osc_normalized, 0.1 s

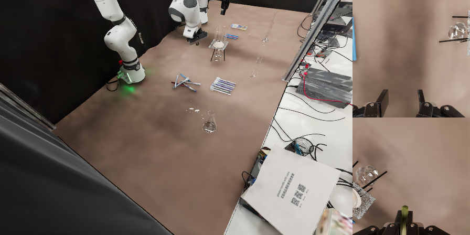R 341 -170 213, -13 46 -88, -71 -66 -25, 9. L 322 300 230, 1 -40 -91, 2 -91 40, 44. Camera 886 -1148 840, -38 45 -81, 82 56 -8

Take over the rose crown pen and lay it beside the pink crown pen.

[-0.020, 0.099, 0.044, 0.105, -0.093, 0.149, 1.00, -0.022, -0.147, 0.065, -0.063, 0.001, -0.003, -0.01]
